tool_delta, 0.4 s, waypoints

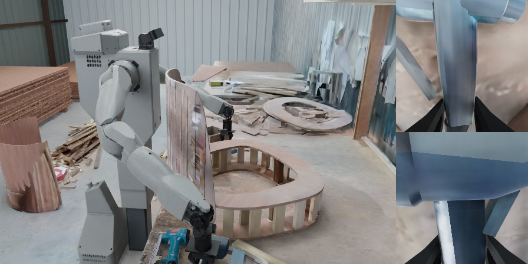R 20 819 941, 4 99 11, 96 -1 -28, 41. L 179 839 2075, -6 98 -19, -96 -1 26, 31. Camera 881, 0 34 94, 100 0 0

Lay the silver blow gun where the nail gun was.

R500507518501499499459 L493505447500497496469
